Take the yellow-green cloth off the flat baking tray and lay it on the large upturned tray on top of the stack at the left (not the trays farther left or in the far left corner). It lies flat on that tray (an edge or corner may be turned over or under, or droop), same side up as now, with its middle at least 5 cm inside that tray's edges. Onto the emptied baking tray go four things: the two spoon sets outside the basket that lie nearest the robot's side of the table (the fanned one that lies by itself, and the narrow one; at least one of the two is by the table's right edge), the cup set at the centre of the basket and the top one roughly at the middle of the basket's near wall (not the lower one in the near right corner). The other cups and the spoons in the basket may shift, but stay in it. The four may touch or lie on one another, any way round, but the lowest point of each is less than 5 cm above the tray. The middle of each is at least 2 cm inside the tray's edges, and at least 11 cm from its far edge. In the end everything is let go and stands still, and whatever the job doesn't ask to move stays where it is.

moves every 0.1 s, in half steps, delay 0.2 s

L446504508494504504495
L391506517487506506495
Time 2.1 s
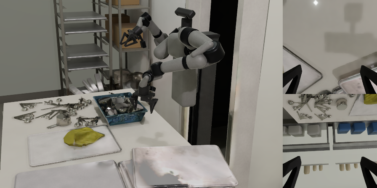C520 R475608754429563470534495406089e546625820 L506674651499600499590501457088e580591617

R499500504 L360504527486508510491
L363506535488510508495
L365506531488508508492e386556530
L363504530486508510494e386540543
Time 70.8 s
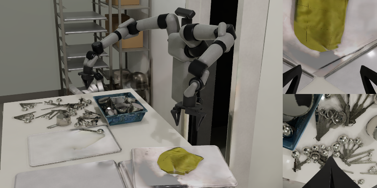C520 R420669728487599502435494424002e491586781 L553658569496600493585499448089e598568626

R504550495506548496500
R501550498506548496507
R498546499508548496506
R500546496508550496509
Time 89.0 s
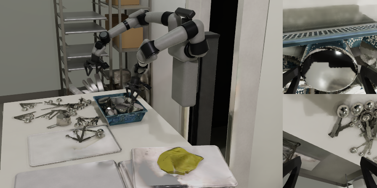C520 R423663782477596514444499417088e508572799 L487692733480593471533479408089e516596671

L506502502500502500460
L506502502500502500460
L504502501500502500460
L504502501
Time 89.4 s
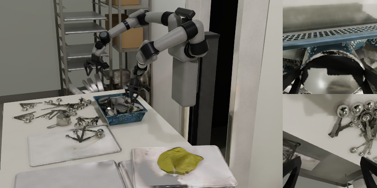C520 R423663782477596514444499417088e508572799 L487693733480594471532479408082e515597672

L502502501
hold
hold
hold
hold
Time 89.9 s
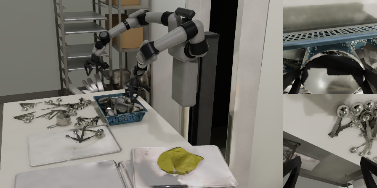C520 R423663782477596514444499417088e508572799 L487693733479594472532479407082e516596670

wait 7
L507464505
L509428510
L509384516512488496490
L497364514524476492490
L481392459524460494490
L466426408518446498490e547450413
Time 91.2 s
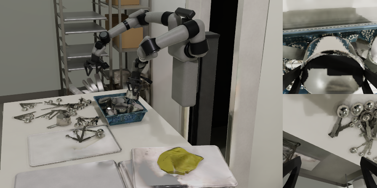C520 R423663782477596514444499417088e508572799 L491672737487598482537489408082e519589662

L461470375511442500490e553460415
L451486373509444505490
L453496374508446507490
L457500375509446505490
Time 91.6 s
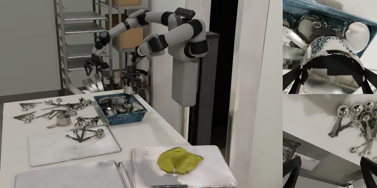C520 R423663782477596514444499417088e508572799 L485669712495599485568492427082e528585647

L457502373507444505490
L456500371507444505490
L453500367507446505490
L454502366506444507490
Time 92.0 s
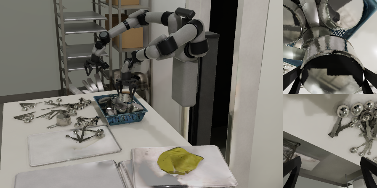C520 R423663782477596514444499417088e508572799 L479672688499599488589495455082e538585636

L456502366506444507490
L457500369507446505490
L456500366507444505490
L456502366506444507490e521526478
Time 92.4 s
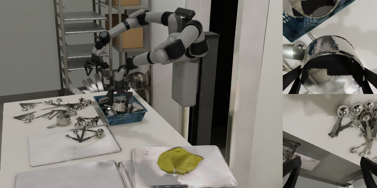C520 R423663782477596514444499417088e508572799 L473675665502600492599497485082e544588630

L459504368506446507490e513530481
L463506369505446504490
L469518382506446502490
L467526398508448503490
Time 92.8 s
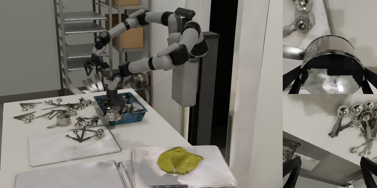C520 R423663782477596514444499417088e508572799 L466678638502600497598499522082e547594626

L474552439505470504490
L478574468502490505490
L484586492
L485586501
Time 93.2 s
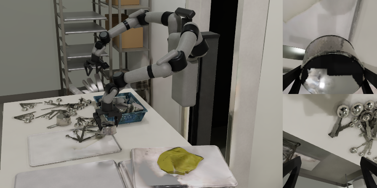C520 R423663782477596514444499417088e508572799 L464693622502600500590498543082e544604628

L484558498
L482530497
L478500496498496506490
L484492496
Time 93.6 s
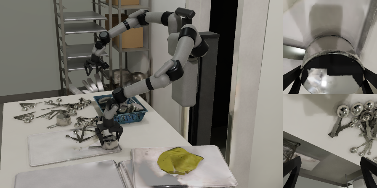C520 R423663782477596514444499417088e508572799 L464706623502600500590498543082e542611630

L489492496
L489492494
L489492494
L492492493
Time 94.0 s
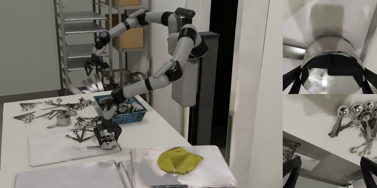C520 R423663782477596514444499417088e508572799 L463706623501600500590499543082e541612631

L494492493
L494494493
L495494496
L496496499
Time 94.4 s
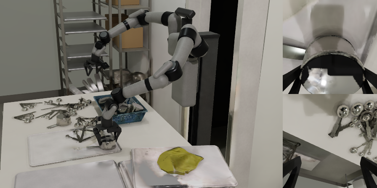C520 R423663782477596514444499417088e508572799 L462706622501600500590499544082e541612631

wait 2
L503498497500486500490
L508500496500472500490
L511500500502468501490
L511502506504468500490
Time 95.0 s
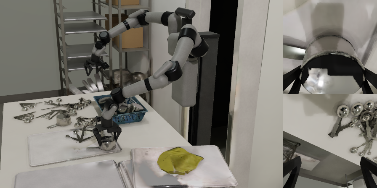C520 R423663782477596514444499417088e508572799 L463705620501600498585501553082e541613631

L508504507504482500490
L502502505
L499500508502500501514
L500500506502500501509
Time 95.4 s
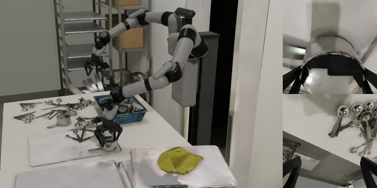C520 R423663782477596514444499417088e508572799 L464705620501600499576500564082e541613631

L502502507503500499508
L501502503
hold
hold
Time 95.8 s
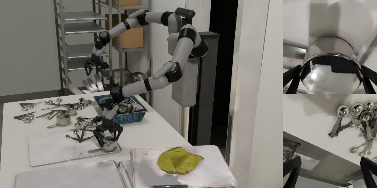C520 R423663782477596514444499417088e508572799 L464705621500600499577500564089e541613631

hold
L502480501
L501458503
L499442497
L500442494
L505418493498522499500
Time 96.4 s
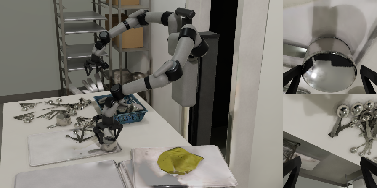C520 R423663782477596514444499417088e508572799 L463699622500600500577500564089e542609629

L506392496500546500500
L501384509497558501500
L502394522495558502500
L509440540495562502500
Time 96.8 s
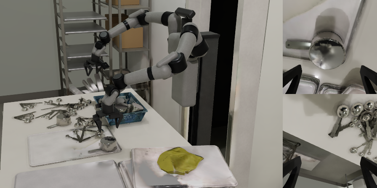C520 R423663782477596514444499417088e508572799 L463678624499600501593501537089e547598626

L509472546494564504500
L512492547495562502500
L511494551494560504500
L505492562495562507500
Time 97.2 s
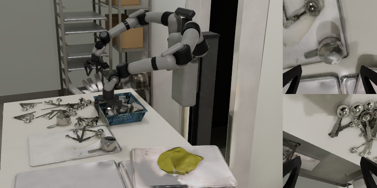C520 R423663782477596514444499417088e508572799 L464673634497600501600503498089e551591624

L506494570495564507500
L506498570495564507500e498508499
L506498570495562507500e494510500
L505502572497562508500
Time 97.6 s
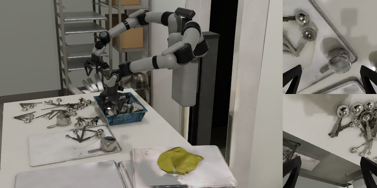C520 R423663782477596514444499417088e508572799 L466671648494600500589506454089e551590624

L506504577497564508500
L507504579498564506500
L506504581498564506500
L506502577497562508500
